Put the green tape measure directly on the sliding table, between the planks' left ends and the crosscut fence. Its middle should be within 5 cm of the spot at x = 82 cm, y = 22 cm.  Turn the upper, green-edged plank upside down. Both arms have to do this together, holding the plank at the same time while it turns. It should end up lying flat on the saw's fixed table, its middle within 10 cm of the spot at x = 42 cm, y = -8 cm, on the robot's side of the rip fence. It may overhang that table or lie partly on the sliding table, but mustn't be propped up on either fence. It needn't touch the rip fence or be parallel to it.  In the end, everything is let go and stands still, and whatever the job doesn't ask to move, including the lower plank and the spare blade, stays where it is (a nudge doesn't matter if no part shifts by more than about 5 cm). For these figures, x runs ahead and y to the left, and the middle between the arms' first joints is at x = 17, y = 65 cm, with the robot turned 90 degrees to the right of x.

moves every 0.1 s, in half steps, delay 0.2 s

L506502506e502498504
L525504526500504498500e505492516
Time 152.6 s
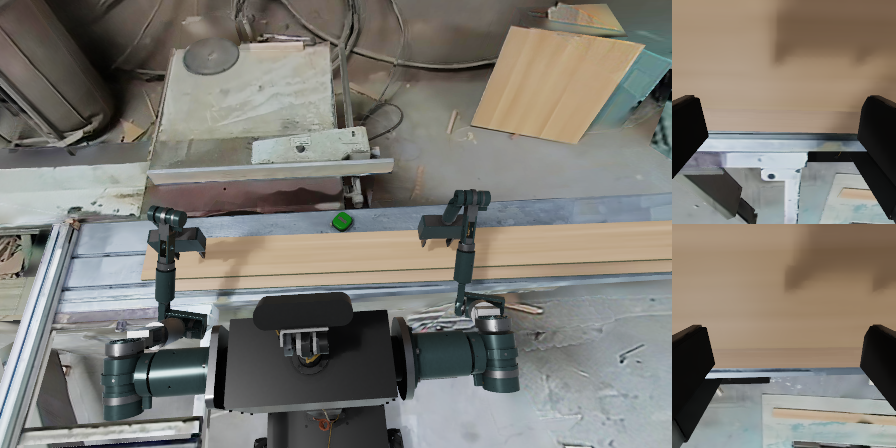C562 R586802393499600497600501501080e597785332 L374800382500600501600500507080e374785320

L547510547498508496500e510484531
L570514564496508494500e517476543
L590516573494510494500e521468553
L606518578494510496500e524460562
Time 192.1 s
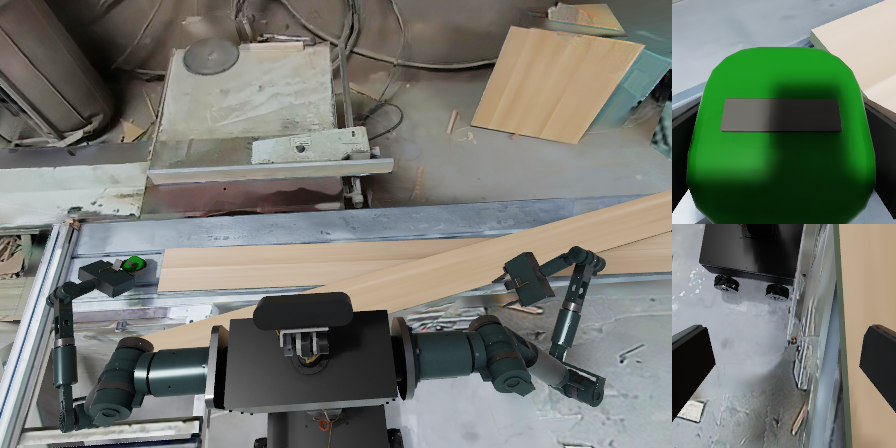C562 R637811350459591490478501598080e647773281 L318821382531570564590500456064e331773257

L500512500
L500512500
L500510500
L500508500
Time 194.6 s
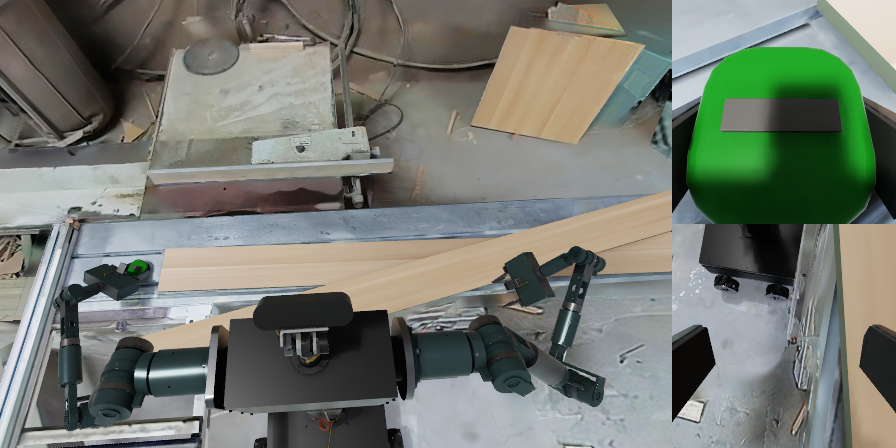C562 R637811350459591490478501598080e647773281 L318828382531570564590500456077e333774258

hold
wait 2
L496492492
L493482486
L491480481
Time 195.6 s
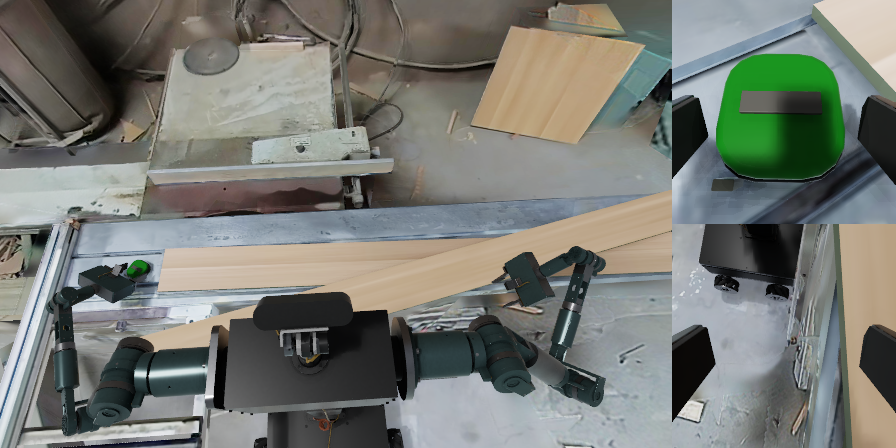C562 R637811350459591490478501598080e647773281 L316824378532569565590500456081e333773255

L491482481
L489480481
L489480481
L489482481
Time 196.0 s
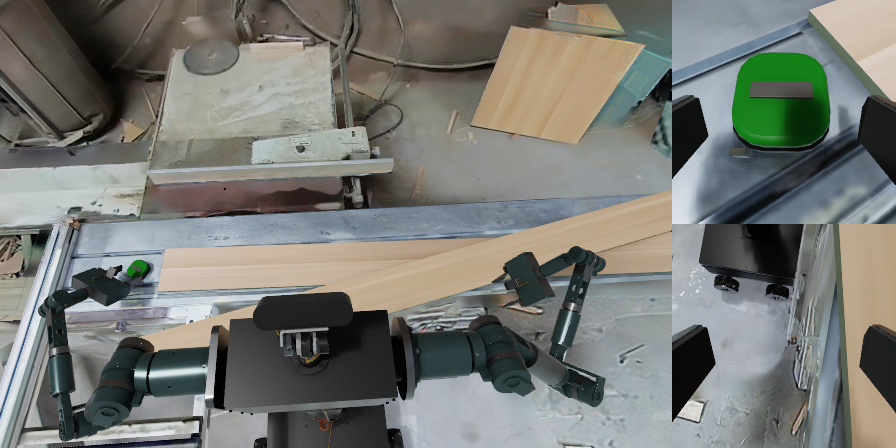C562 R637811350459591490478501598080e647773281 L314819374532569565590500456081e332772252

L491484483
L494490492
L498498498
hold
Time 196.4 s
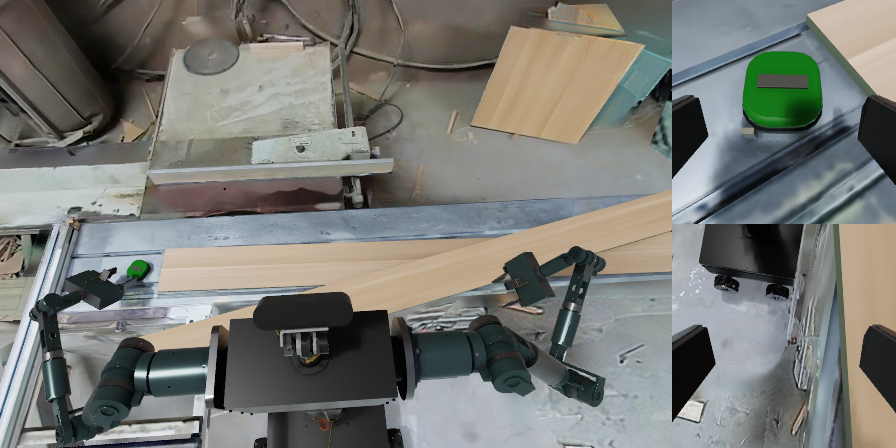C562 R637811350459591490478501598080e647773281 L312816371531570565590500456081e332771250

hold
L496498498e496496500
L488492491496502502500e486484497
L479486485492502506500e472470494
L469478480490502507500e460454494
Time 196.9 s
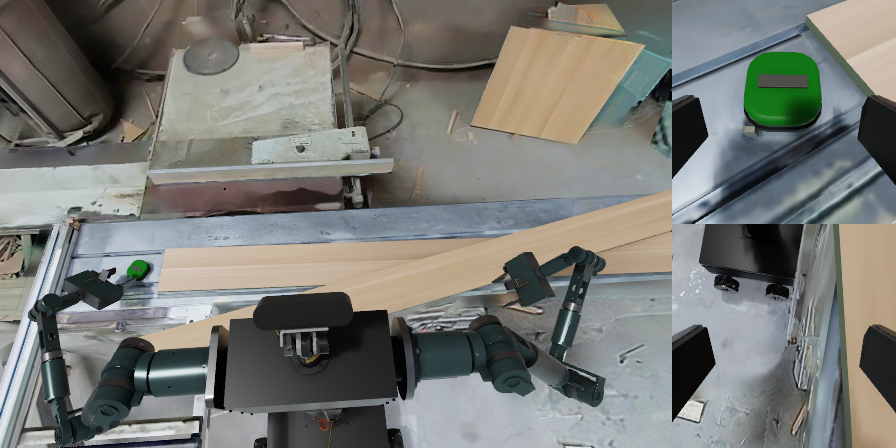C562 R637811350459591490478501598080e647773281 L312815370532570564589500455081e330768249

L463472476485504509500e450438495
L461464478483506513500e442424501
L467458484481510515500e439412508
L477452491477512515500e437402520
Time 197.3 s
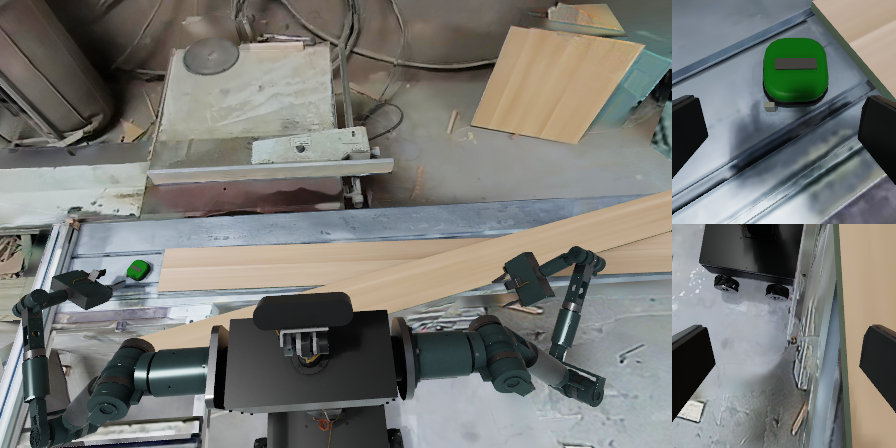C562 R637811350459591490478501598080e647773281 L304809366528578556588502453081e321756249

L488448499475512515500e438392534
L505450510475516515500e443388549
L527458520473520514500e452388567
L550466529471522514500e461392588
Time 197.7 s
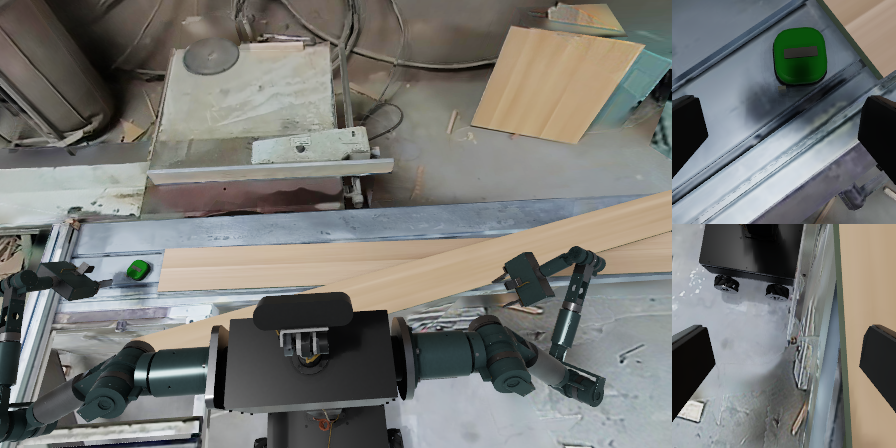C562 R637811350459591490478501598080e647773281 L302799366525589539583501444081e309736257

L574476534471524510500e474402605
L598490534471528508500e487414619
L620508529470530506500e500430632
L643526521466530504500e516448641
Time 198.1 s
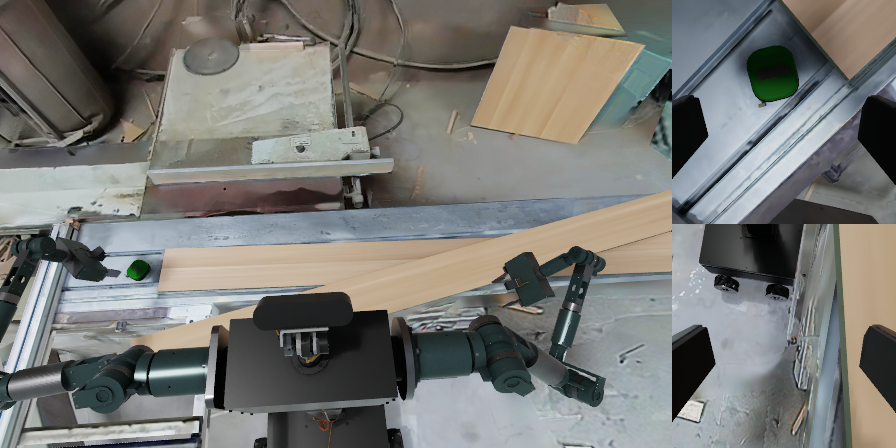C562 R637811350459591490478501598080e647773281 L317793372522596516572495431081e304716277

L656534507466530502500e529466644
L669544490466532498500e542486641
L674548472466532496500e552504633
L675550456468530496500e561518624
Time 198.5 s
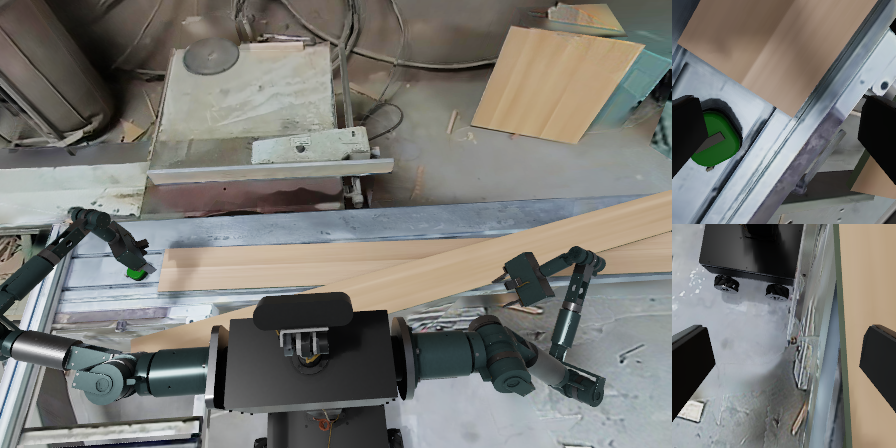C562 R637811350459591490478501598080e647773281 L354801373522596483553474420081e310708308

L668548442468528494500e565530612
L658542431470526494500e570540598
L645534424472524494500e569544582
L627526423474522492500e566544568
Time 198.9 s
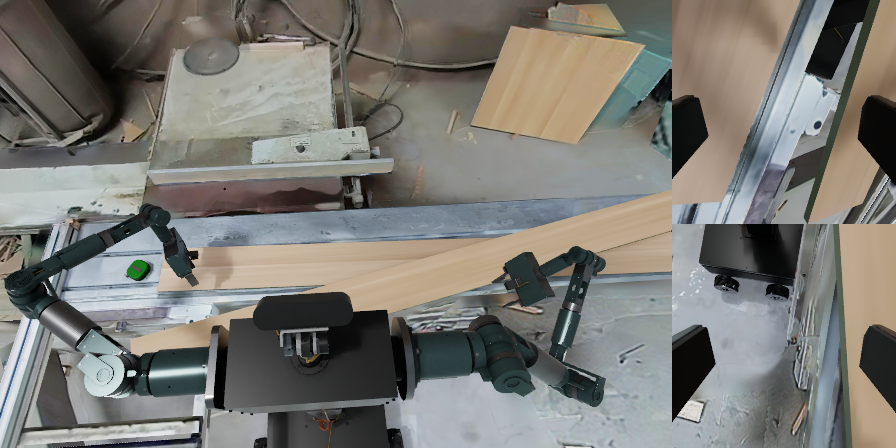C562 R637811350459591490478501598080e647773281 L385809363520590461538456419081e321712328

L606518430478518493500e559540554
L584512441482514495500e548534539
L561508454488510495500e537526526
L536504472492506498500e521516515
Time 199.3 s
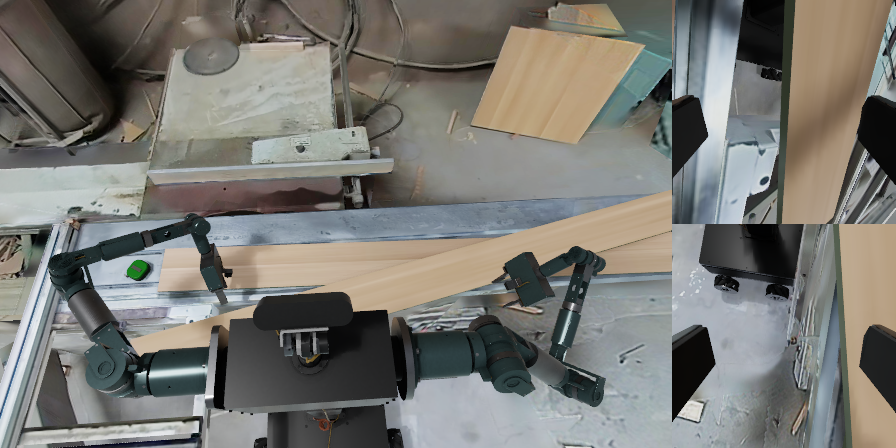C562 R637811350459591490478501598080e647773281 L408813348518581444525441423081e332720340

L513502491e510508507
hold
hold
hold
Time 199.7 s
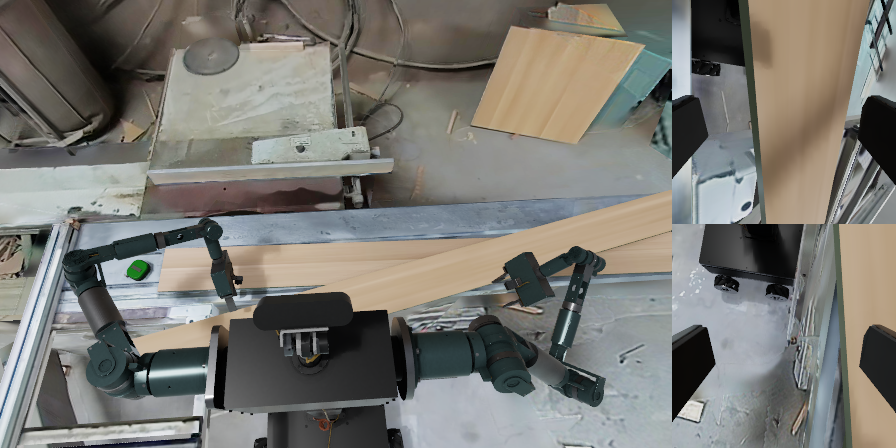C562 R637811350459591490478501598080e647773281 L412814345517579441522438424081e336723343

hold
L504508494
L511518489
L513522487
L513520485
L513520483
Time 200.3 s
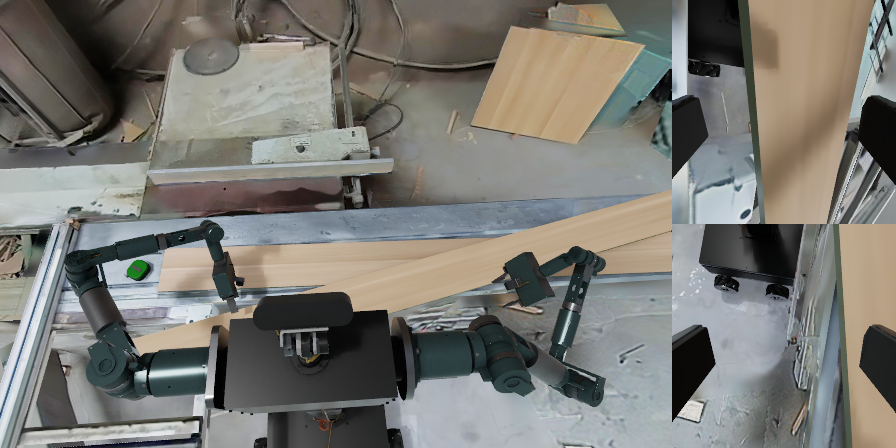C562 R637811350459591490478501598080e647773281 L414817343518579441522438424081e337724343

L511518487
L507518486
L503518486
L503518486
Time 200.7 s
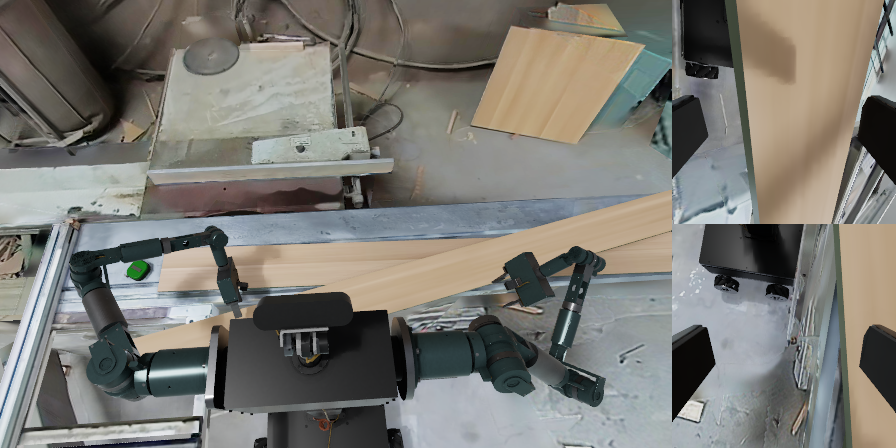C562 R637811350459591490478501598080e647773281 L416821340517579441522438424081e338726344

L503516488
L503514488
L503514488
L502510492
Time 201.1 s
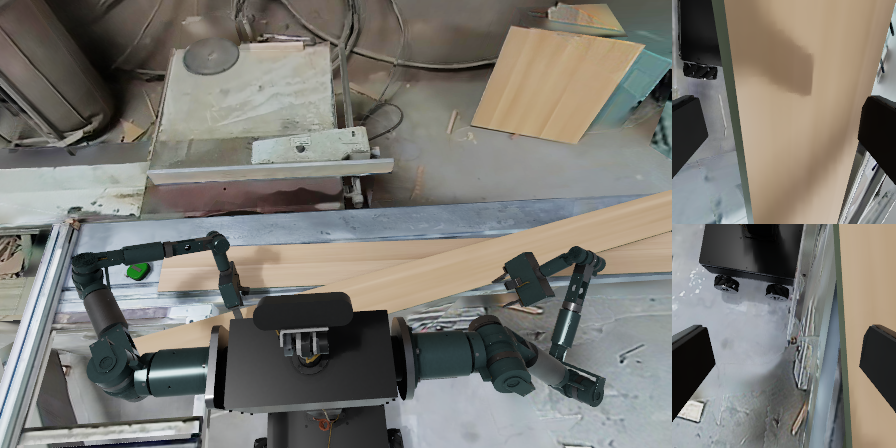C562 R637811350459591490478501598080e647773281 L417824338517579441522438424081e338728343

L502508492
L502510492
L502510492
L502508494
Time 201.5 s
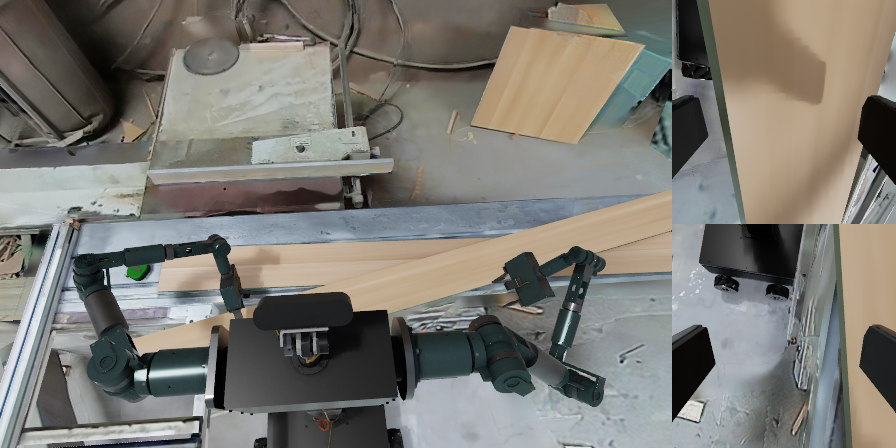C562 R637811350459591490478501598080e647773281 L418826336517579441522438424081e338729343

L500508494
L500508494
L502506496
L500504496
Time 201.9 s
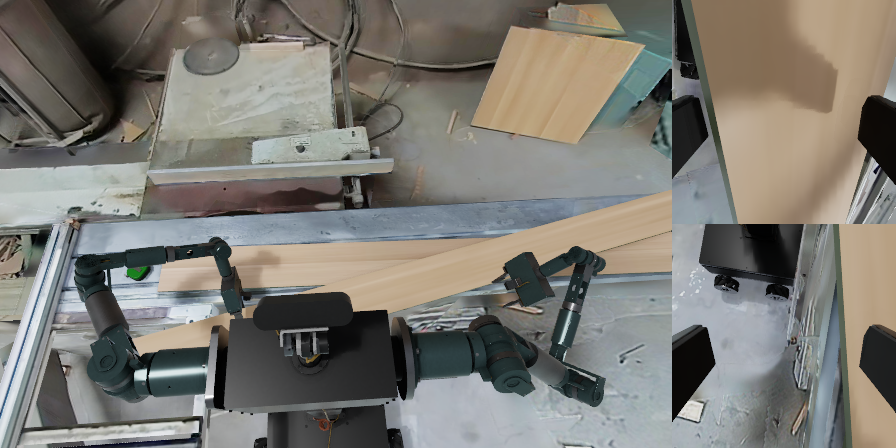C562 R637811350459591490478501598080e647773281 L418828335517579441522438424081e338730343

L500504496
L500506496
L500506496
L500504496
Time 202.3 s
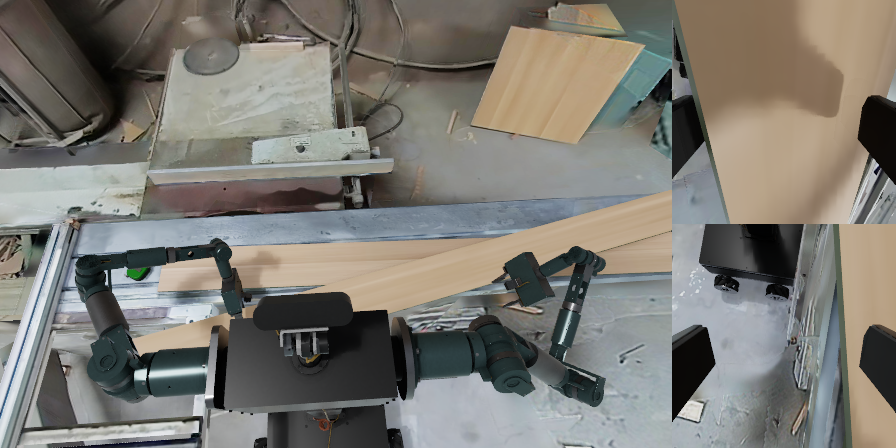C562 R637811350459591490478501598080e647773281 L418829334517579441522438424081e339731343

L502502498
L502504498
L500504498
L500504496
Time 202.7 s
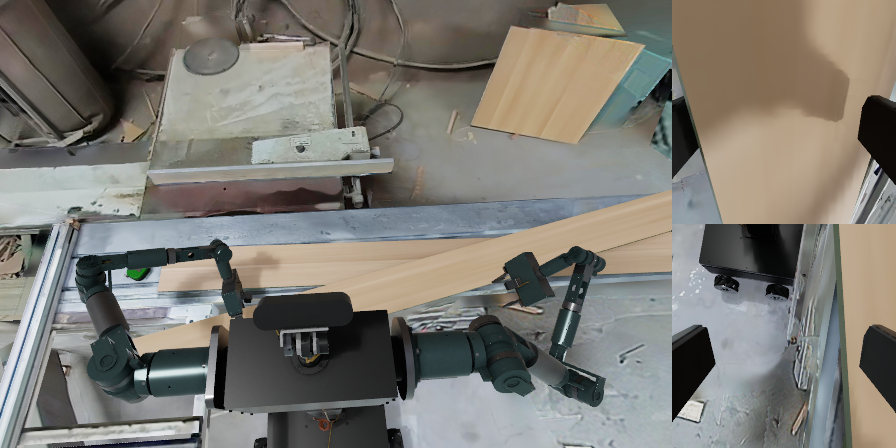C562 R637811350459591490478501598080e647773281 L418829333517579441522438425081e339731343

L500504496
L500504498
L500504498
L500504496
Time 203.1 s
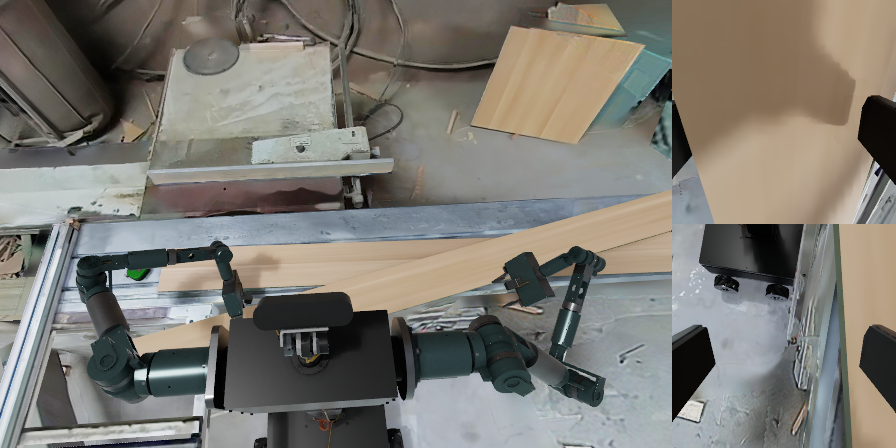C562 R637811350459591490478501598080e647773281 L418830333517579441522438425081e339732343

hold
hold
hold
hold
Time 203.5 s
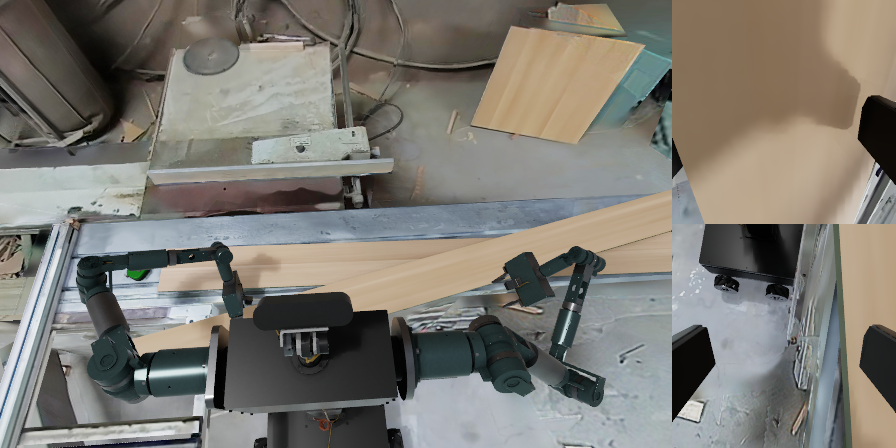C562 R637811350459591490478501598080e647773281 L419831332517579441522438425081e339732343

L500500500500500500460
L500500502500500500460
L500500500500500500460
L500500500502500500460
L500500502500500500460
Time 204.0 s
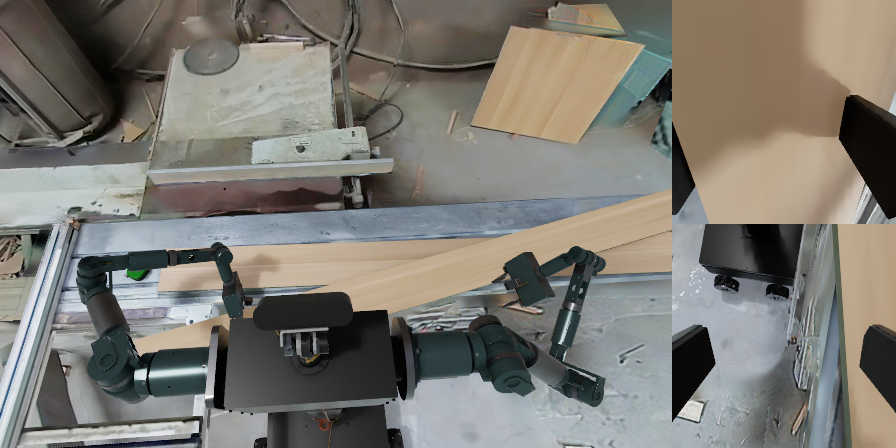C562 R637811350459591490478501598080e647773281 L419831332517578440522438425060e339732343

L500498502500500500460
L500494502
L500490504
L500482504
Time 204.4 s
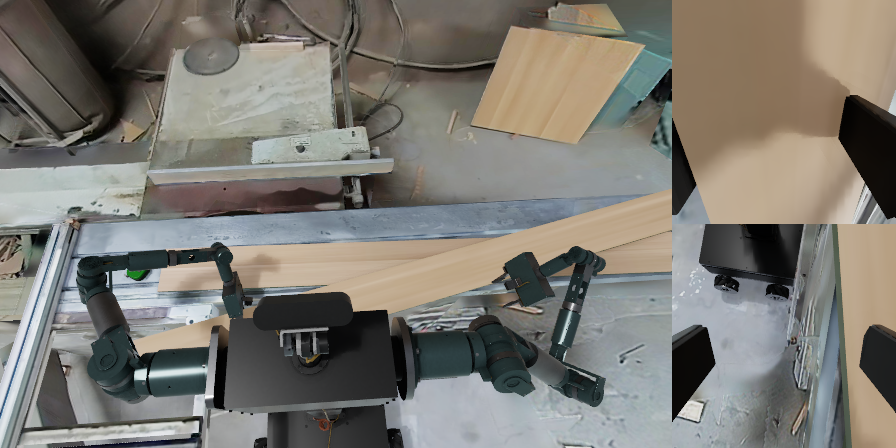C562 R637811350459591490478501598080e647773281 L419831332517579441522438424060e339732343

L500476504
L500472504500500500460
L500470502500500500460
L502480502500500500460
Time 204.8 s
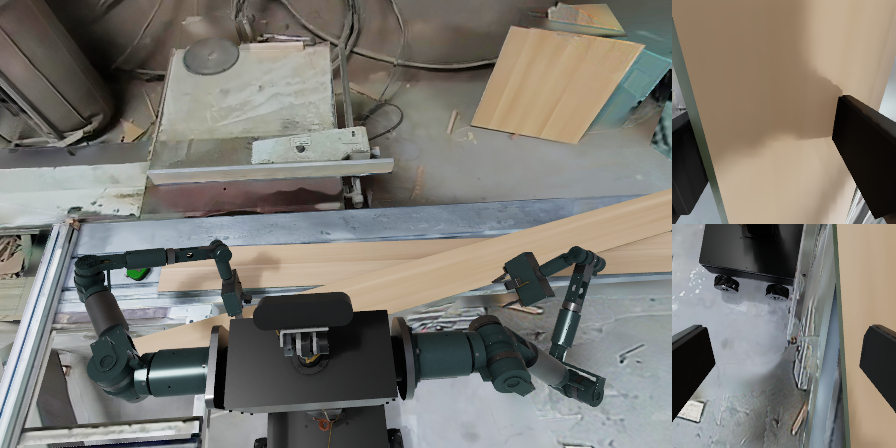C562 R637811350459591490478501598080e647773281 L418826333517579441522438424049e338730343

L502482500500500500460
L502476498500500500460
L502482498500500498460
L502488498500500498462
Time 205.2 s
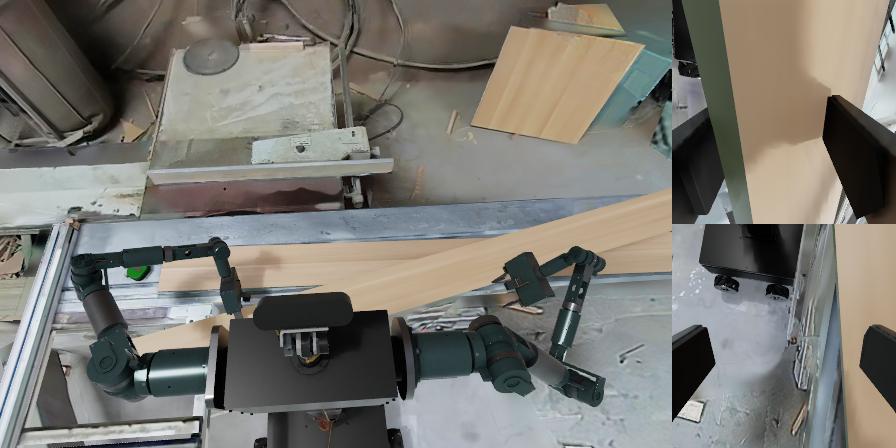C562 R637811350459591490478501598080e647773281 L418822333516579441522439424039e337728343

L500486498500500500463
L500490498500500500464
L502496500500500500465e496506496
L502498500500500500465
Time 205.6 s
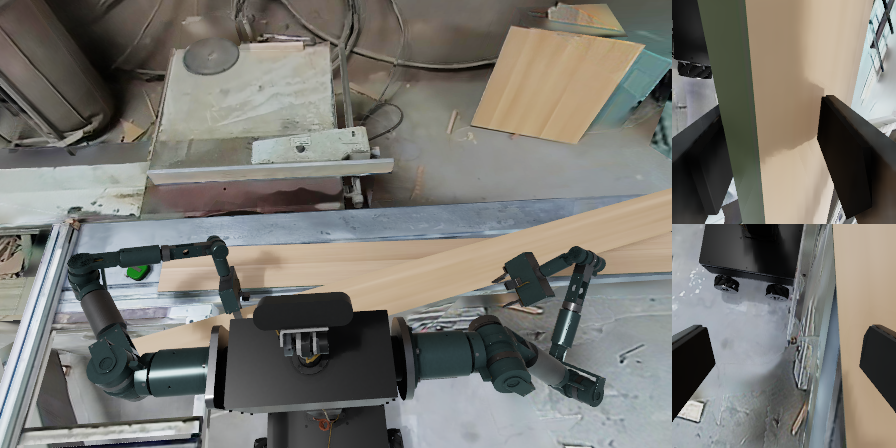C562 R637811350459591490478501598080e647773281 L418820333517579441522439424036e336727342

L502498498500500498466
hold
hold
hold
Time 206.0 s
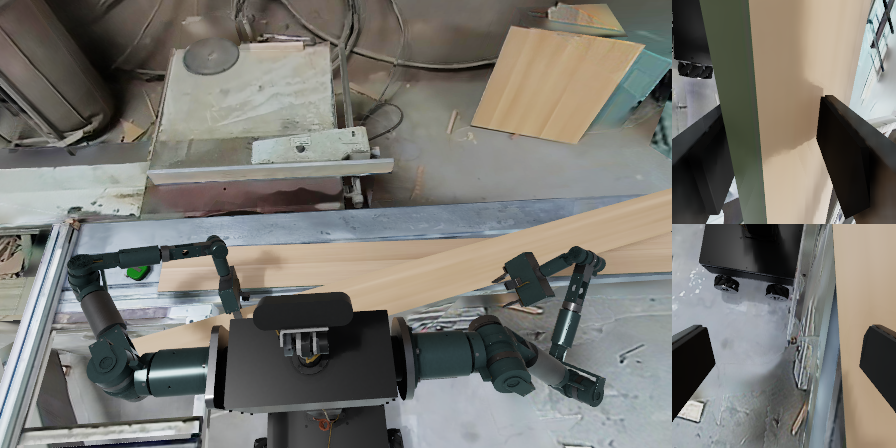C562 R637811350459591490478501598080e647774281 L418819333517579441522439424036e336727342

hold
R498500506e500502506
R491500517e497504520
R482500535498500502500e496506542
R475500551494498504500e494506564
R472494564494496502500e493502580
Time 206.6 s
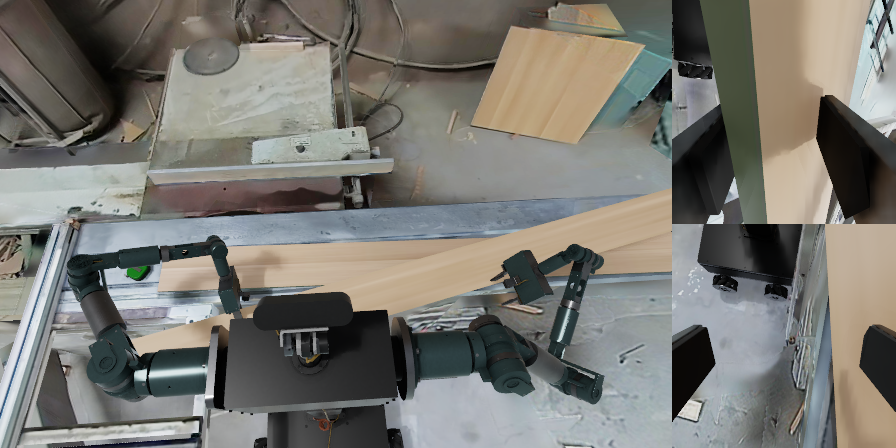C562 R635811355458590488477502597080e646774288 L418819333517579441522439424036e336727342

R468486574494496500500e493496590
R467480578492496496500e492488596
R471472578492494494500e492478600
R475462577492494492500e494470598
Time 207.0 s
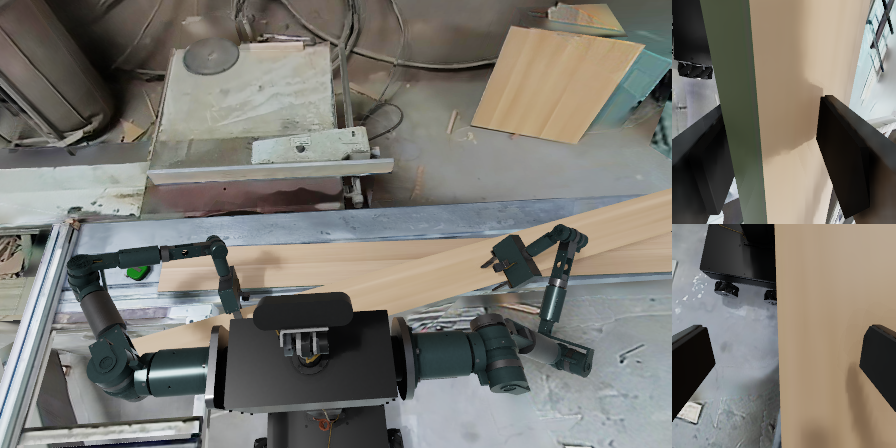C562 R629809368460590483475508597080e644773303 L418819333517579441522439424036e336727342

R482458571493496488500e495462592
R488456563495496486500e495458582
R495454556495496486500e496458570
R499458544497498486500e499460558
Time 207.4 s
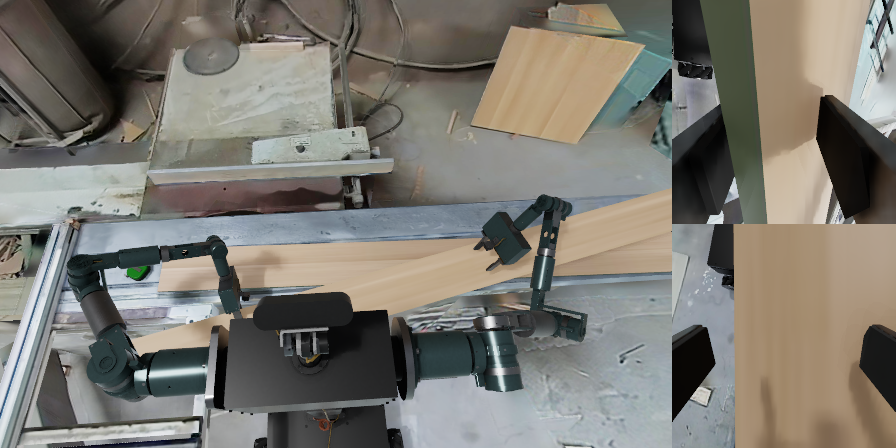C562 R625801382468592476473515595080e643767321 L418819333517579441522439424036e336727342

R500468532499500490500e500468538
R501480518498500494500e499480522
R502492506e499492510
R500498502
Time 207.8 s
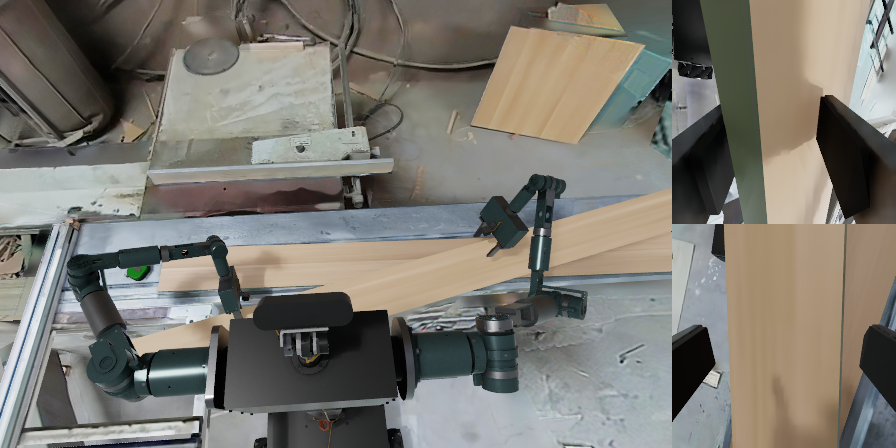C562 R625794389476593474473520594080e643760330 L418819333517579441522439424036e336727342

hold
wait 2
R496504502e498500502
R484512503494500500500e491500512
R468522506488498499500e480500525
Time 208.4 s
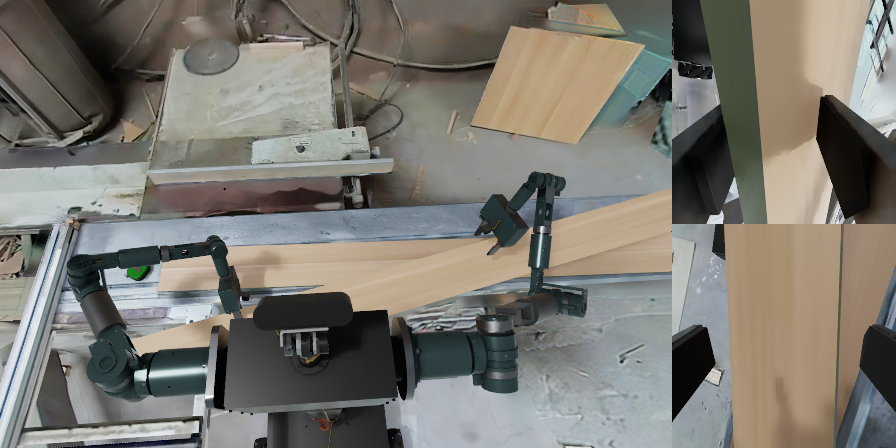C562 R625794389476593474474520594080e642760332 L418819333517579441522439424036e336727342

R453530509484496499500e472498534
R443534511480494497500e463494544
R437534512478492495500e459488552
R435530512479490489500e455482555
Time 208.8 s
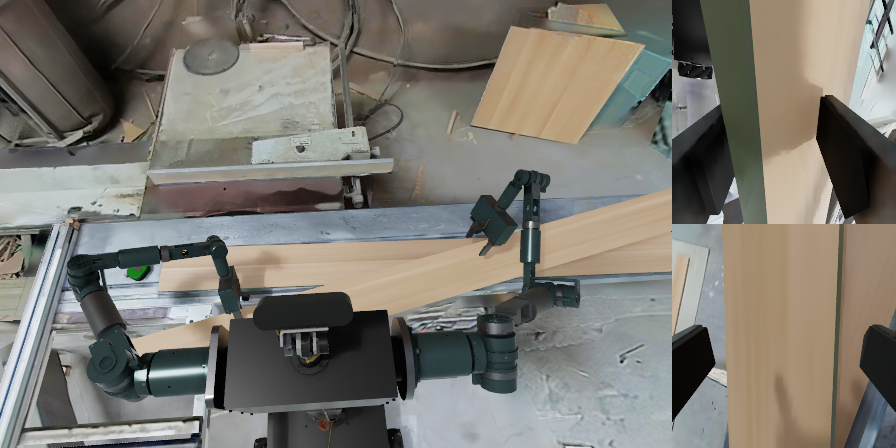C562 R617801391478590462472532591080e637759337 L418819333517579441522439424036e336727342

R443526511479488483500e453476557
R453518511481488479500e453470557
R465510512484488473500e453464555
R477504513488490471500e457462550
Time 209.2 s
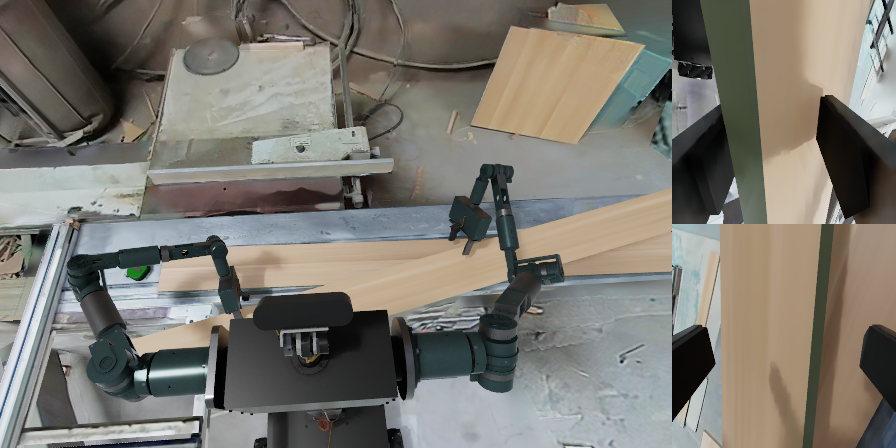C562 R605807393495584446471551581080e627753350 L418819332517579441522439424035e336727342

R489498515492492471500e461462542
R499492514493492476500e468466534
R501490512497494482500e476472527
R502494508499496488500e487482515
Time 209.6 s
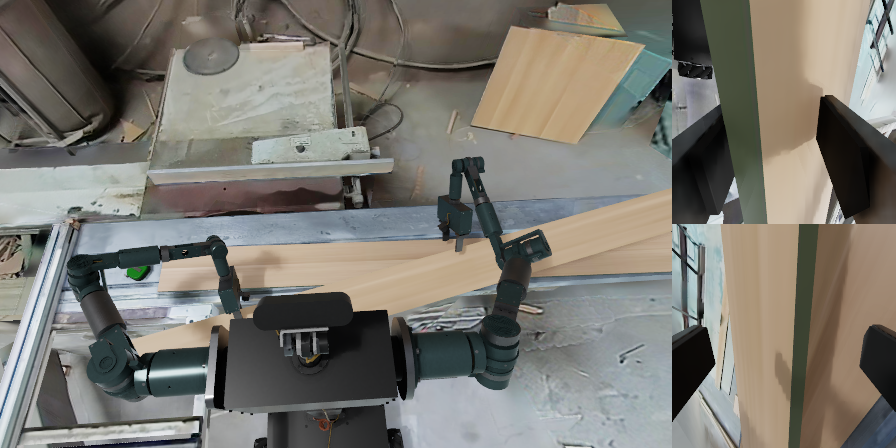C562 R603807395512580441477560576080e621748357 L418819333517579441522439424035e336727342

R502498504e494494506
hold
hold
hold
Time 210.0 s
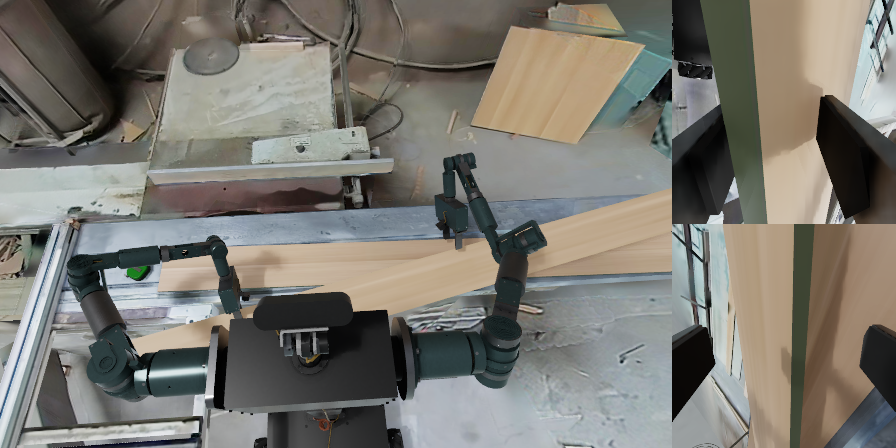C562 R603806396517579441479562576080e618745359 L418819333517579441522439424035e336727342

hold
R502508492500500500489
R503516484500500500489
R505522480500502500495
R507522482
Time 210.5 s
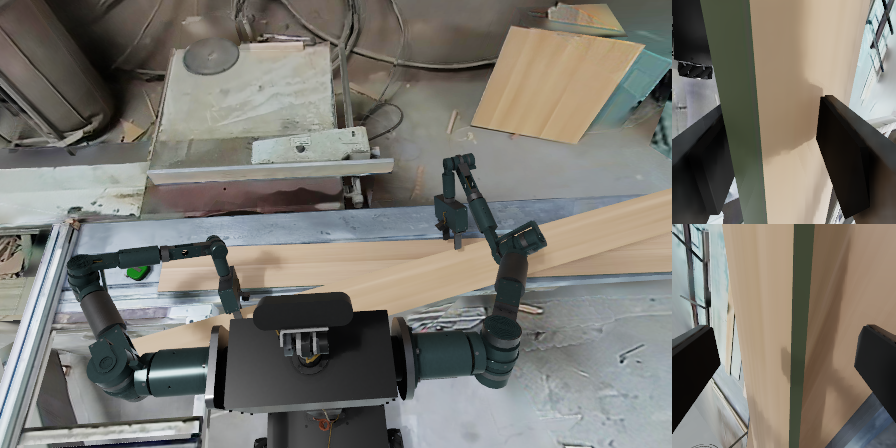C562 R603808395517579441479562576071e619746358 L418819332517579441522439424035e336727342

R507518484
R505516484
R505514486
R505514488
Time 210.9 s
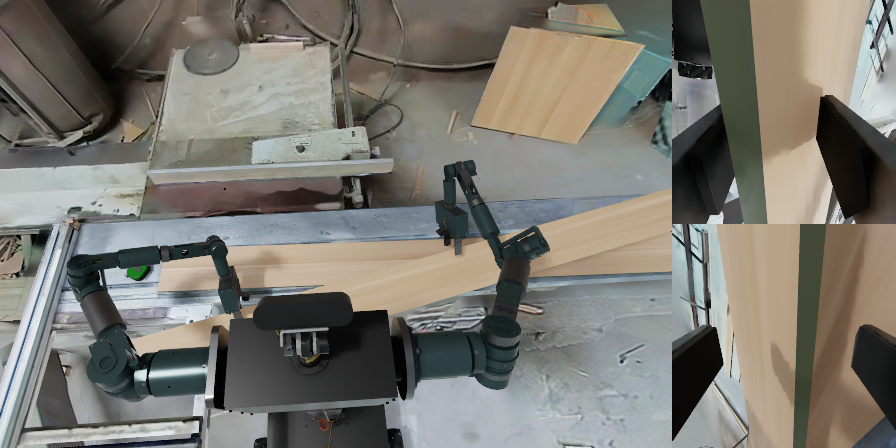C562 R604812392517579441479562576070e621749356 L418819332517579441522439424035e336727342

R503514490
R503512490
R502510492
R502510492
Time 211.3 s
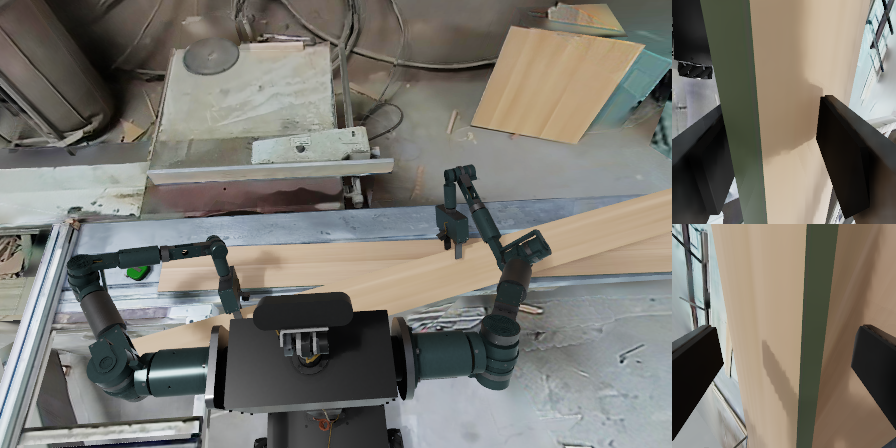C562 R605814389517579440479562576070e623750354 L418819332517579441522439424035e336728342

R502508494
R502508494
R502508494
R502506494
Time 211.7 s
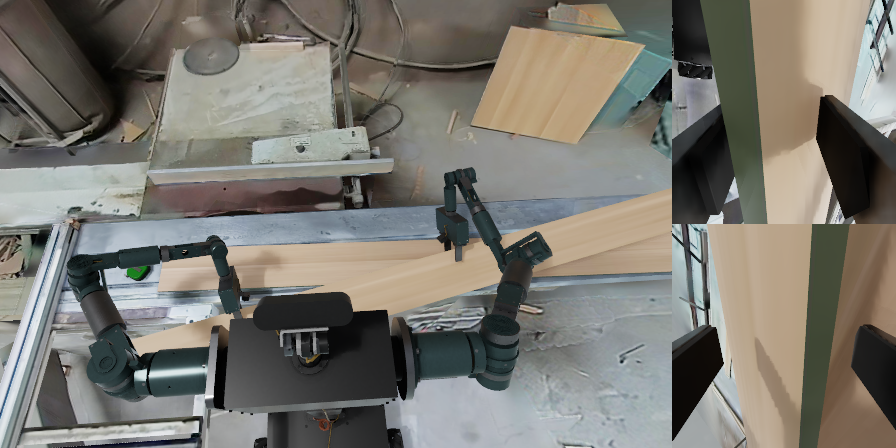C562 R605816388517579440479562576070e624752353 L418819332517579441522439424035e336728342

R500506496
R500506496
R502504496
R502504496
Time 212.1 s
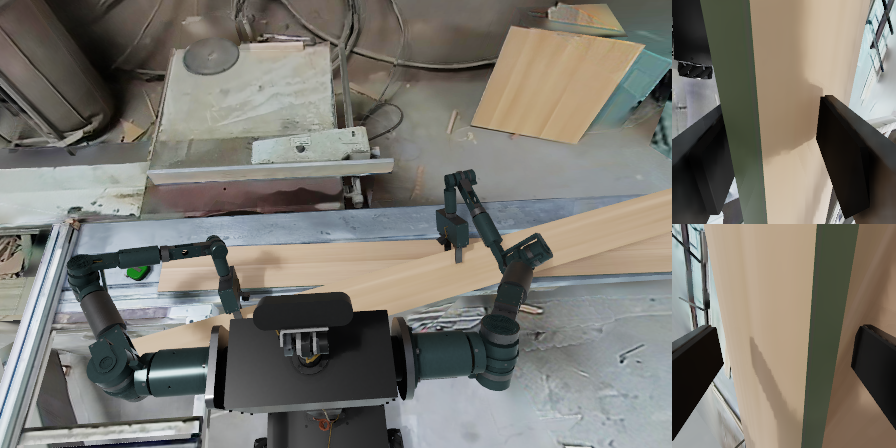C562 R605817387517579440479562576070e625752352 L418819332517579441522439424035e336728342

R500504496
R500504498
R502504498
R502504496
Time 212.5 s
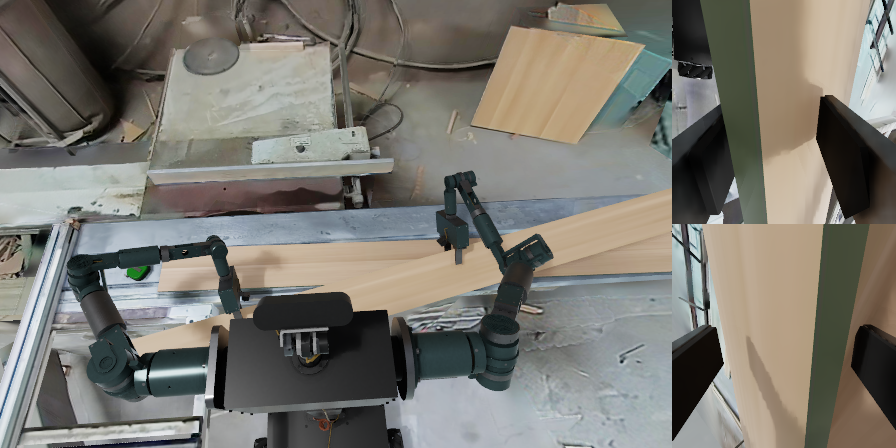C562 R606818386517579441479562576070e625753351 L418819332517579441522439424035e336728342

R500504496
R500504498
R502504498
R500504496
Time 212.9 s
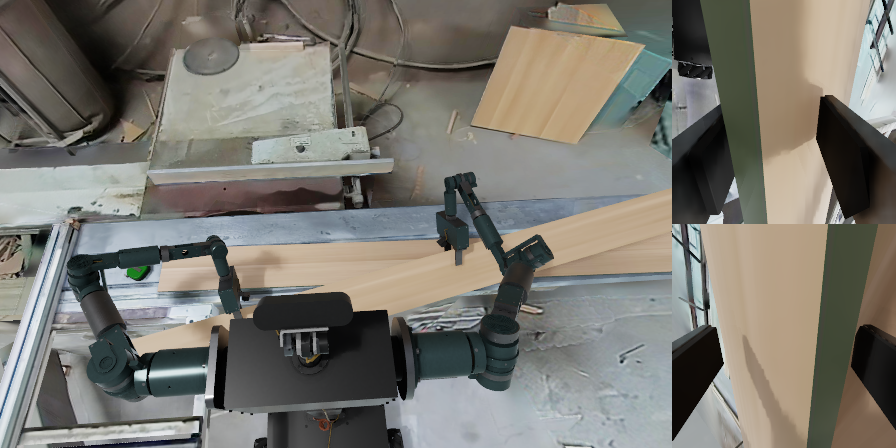C562 R606819386517579441479562576070e625753351 L418819332517579441522439424035e336728342

R500504496
hold
hold
hold
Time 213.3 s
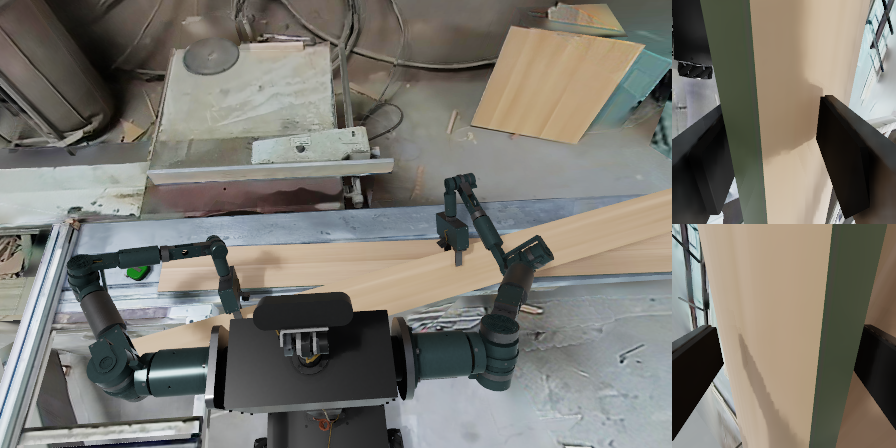C562 R606820385517578440479562576070e625753351 L418819332517579441522439424035e336728342

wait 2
R500500500500500500494
R500500500500500500494
R500500500500500500488
R500500500500500500488
R500500500500500500488
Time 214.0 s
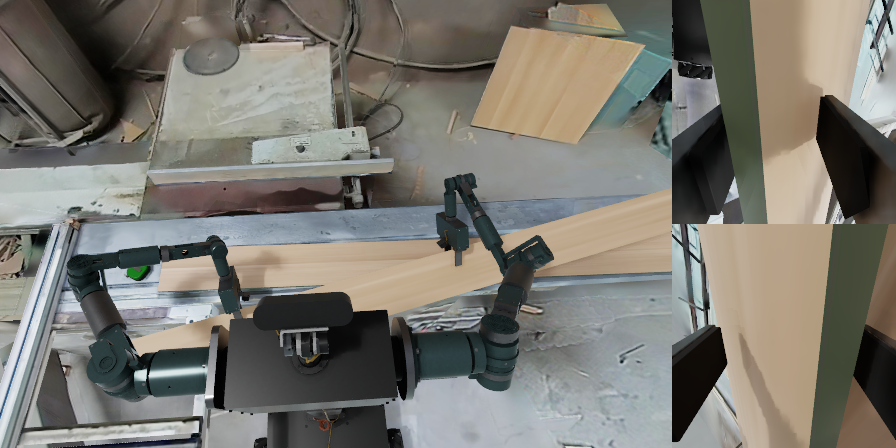C562 R606820385517579440479562576060e625753351 L418819332517579441522439424035e336728342

R500500500500500500488
R500500500500500500488
R500500500500500500488
R500500500500500500488
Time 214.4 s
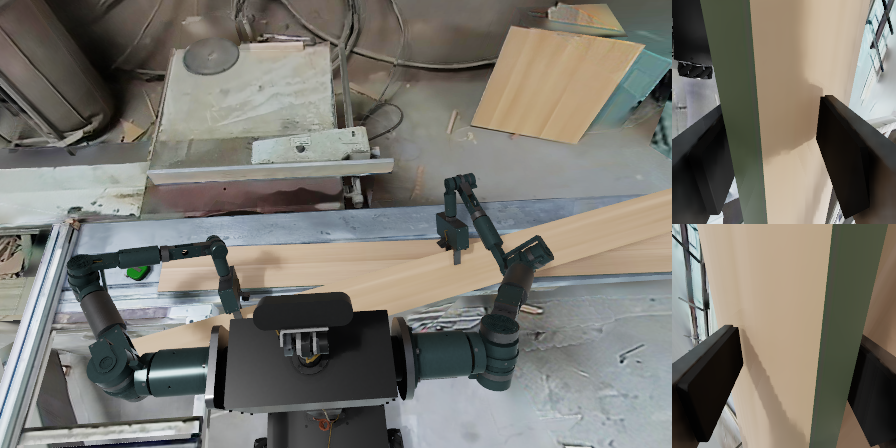C562 R606820385517579440479562576044e625753351 L418819332517579441522439424035e336728342

R500500500500500500488
R500500500500500500488
R500502500500500500494
R500502500500500500494
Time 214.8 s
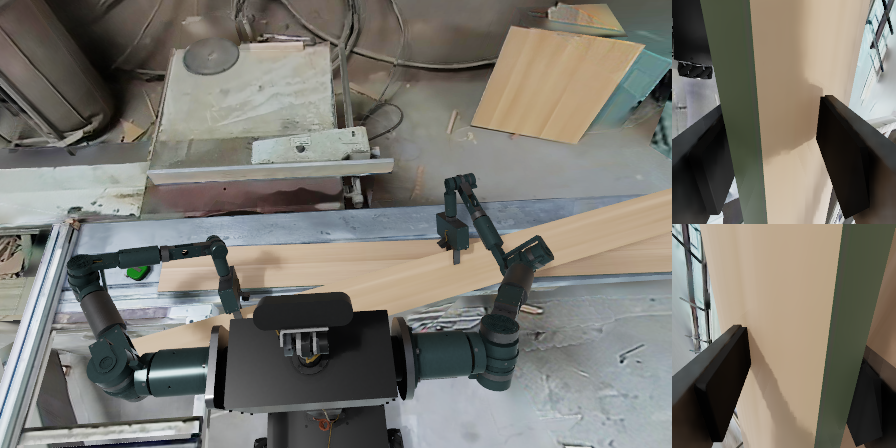C562 R606819385517578440479562575040e625753351 L418819332517579441522439424035e336728342

R500500500500500500494
R500500500500500500504
hold
hold
